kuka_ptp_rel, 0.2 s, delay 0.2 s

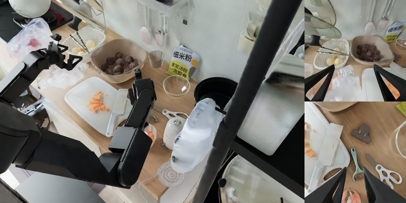R joints -34 19 30 -75 -35 33 77, 499 -130 81, 22 29 -93, 82 -57 1, 41. L joints -2 -6 2 112 5 0 -43, 444 236 166, 93 1 -38, 1 -100 -1, 99. Camera 13 -628 940, 47 42 -78, 67 -74 0

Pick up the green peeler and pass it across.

R: PTP_REL {A1 -2.85, A2 -0.06, A3 3.19, A4 4.24, A5 0.14, A6 6.85, A7 -0.51}
R: GRIP(42.6)
L: GRIP(98.8)
